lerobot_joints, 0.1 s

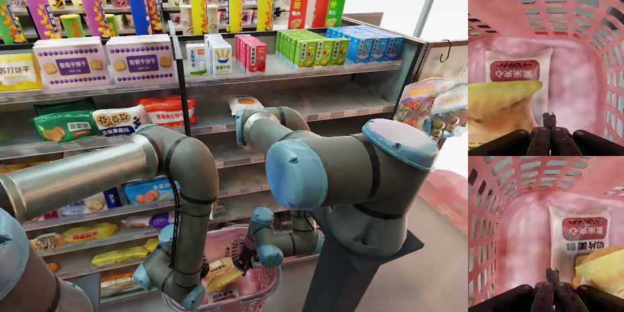R joints 79 19 104 -211 -78 -5, 300 -162 -673, -1 23 -97, 10 97 23, 0. L joints 37 16 93 -208 -101 -48, 319 17 -674, -6 -22 -97, 9 97 -23, 0. Camera -254 84 343, 76 -28 -59, -35 -94 0
{"right_j1.pos": 78.7, "right_j2.pos": 18.9, "right_j3.pos": 104.5, "right_j4.pos": -210.6, "right_j5.pos": -77.6, "right_j6.pos": -5.0, "right_grip.pos": 0, "left_j1.pos": 37.1, "left_j2.pos": 15.8, "left_j3.pos": 93.0, "left_j4.pos": -207.8, "left_j5.pos": -100.8, "left_j6.pos": -47.8, "left_grip.pos": 0}

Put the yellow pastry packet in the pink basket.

{"right_j1.pos": 81.3, "right_j2.pos": 19.5, "right_j3.pos": 100.4, "right_j4.pos": -200.9, "right_j5.pos": -80.0, "right_j6.pos": -2.5, "right_grip.pos": 0, "left_j1.pos": 37.0, "left_j2.pos": 17.3, "left_j3.pos": 89.0, "left_j4.pos": -199.3, "left_j5.pos": -104.3, "left_j6.pos": -47.8, "left_grip.pos": 0}
